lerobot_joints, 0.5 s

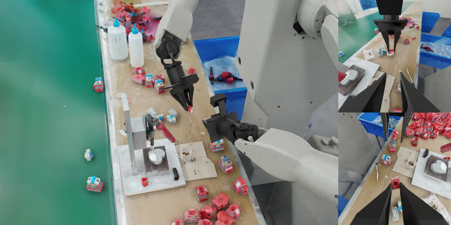R joints -44 -63 83 123 -17 -16 48, 293 -74 125, -25 62 -75, 92 38 1, 18. L joints -23 54 -32 -135 17 19 20, 246 29 152, 27 -84 -47, -95 -32 2, 31. Camera 523 835 1027, -13 -70 -71, -98 18 0
{"right_j1.pos": -43.8, "right_j2.pos": -63.2, "right_j3.pos": 83.4, "right_j4.pos": 122.7, "right_j5.pos": -16.9, "right_j6.pos": -16.0, "right_j7.pos": 47.6, "right_grip.pos": 20, "left_j1.pos": -23.4, "left_j2.pos": 53.7, "left_j3.pos": -31.5, "left_j4.pos": -134.5, "left_j5.pos": 16.8, "left_j6.pos": 19.2, "left_j7.pos": 20.1, "left_grip.pos": 35}

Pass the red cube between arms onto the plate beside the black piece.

{"right_j1.pos": -41.6, "right_j2.pos": -61.8, "right_j3.pos": 82.6, "right_j4.pos": 124.2, "right_j5.pos": -17.7, "right_j6.pos": -18.9, "right_j7.pos": 45.1, "right_grip.pos": 12, "left_j1.pos": -21.3, "left_j2.pos": 50.6, "left_j3.pos": -33.6, "left_j4.pos": -133.7, "left_j5.pos": 14.9, "left_j6.pos": 21.2, "left_j7.pos": 19.5, "left_grip.pos": 35}
